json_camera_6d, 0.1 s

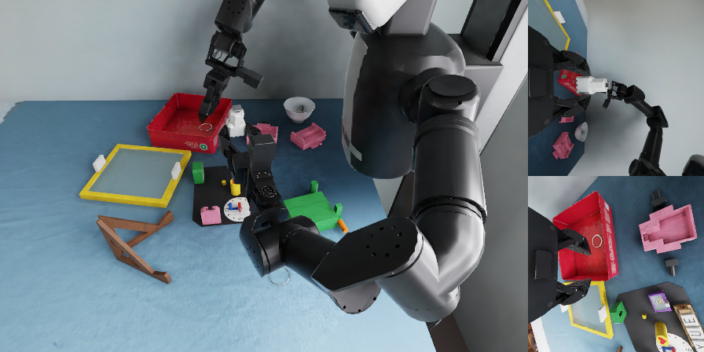R -193 -196 1100, -35 71 61, -25 55 -80, 59. L -69 -121 820, -28 -74 62, 95 -13 27, 46. Camera 724, 0 -73 -68
{"right": {"position": [-0.193, -0.196, 1.100], "rotation": [0.904, 0.428, 0.017, -0.247, 0.553, -0.795], "gripper": 0.059}, "left": {"position": [-0.069, -0.121, 0.820], "rotation": [0.120, -0.662, -0.740, 0.954, -0.130, 0.271], "gripper": 0.046}}

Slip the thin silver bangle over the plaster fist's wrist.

{"right": {"position": [-0.198, -0.201, 1.135], "rotation": [0.860, 0.501, -0.097, -0.406, 0.556, -0.725], "gripper": 0.060}, "left": {"position": [-0.069, -0.121, 0.820], "rotation": [0.120, -0.663, -0.739, 0.954, -0.130, 0.272], "gripper": 0.000}}
